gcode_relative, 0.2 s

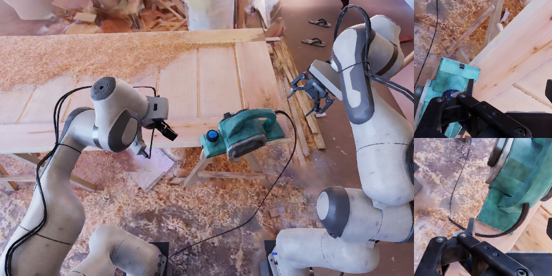R 437 -300 1016, -11 47 -87, 76 61 23, 88. L 380 174 978, 29 -28 -91, 76 65 4, 88. Camera -119 24 1685, 54 1 -84, -1 -100 -2

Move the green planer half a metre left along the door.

T1 G91 G1 X12.7 Y18.7 Z4.3 A3.5 B5.3 C-4.3 S87.6
T2 G91 G1 X6.3 Y-27.2 Z1.1 A0.6 B0.8 C-5.4 S87.6
